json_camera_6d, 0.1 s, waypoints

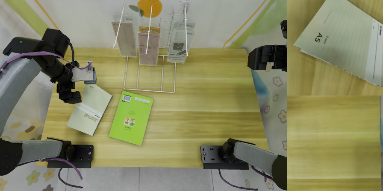R 379 -107 489, 1 -16 99, 100 1 -1, 93. L -250 -33 627, 16 34 93, 18 91 -36, 91. Camera 749, -2 -34 -94
{"right": {"position": [0.379, -0.107, 0.489], "rotation": [0.006, -0.988, -0.157, 1.000, 0.008, -0.010], "gripper": 0.093}, "left": {"position": [-0.250, -0.033, 0.627], "rotation": [0.970, -0.225, -0.089, 0.179, 0.914, -0.365], "gripper": 0.091}}

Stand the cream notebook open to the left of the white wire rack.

{"right": {"position": [0.379, -0.107, 0.489], "rotation": [0.006, -0.988, -0.157, 1.000, 0.008, -0.009], "gripper": 0.093}, "left": {"position": [-0.248, -0.032, 0.620], "rotation": [0.897, -0.418, -0.144, 0.344, 0.864, -0.367], "gripper": 0.093}}
